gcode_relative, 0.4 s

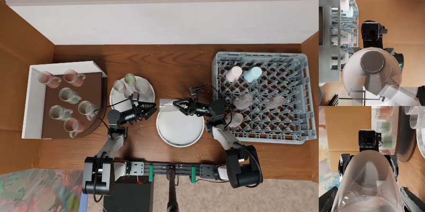R 319 -14 230, 14 99 -2, -2 -2 -100, 55. L 305 90 230, 34 -94 -1, 2 0 100, 88. Camera 146 7 1042, 20 7 -98, 3 -100 -6

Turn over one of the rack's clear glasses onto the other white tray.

T1 G91 G1 X0.0 Y0.0 Z0.0 A0.0 B0.0 C0.0 S45.2
T2 G91 G1 X0.6 Y-32.3 Z-0.5 A0.0 B-0.1 C1.7 S89.2
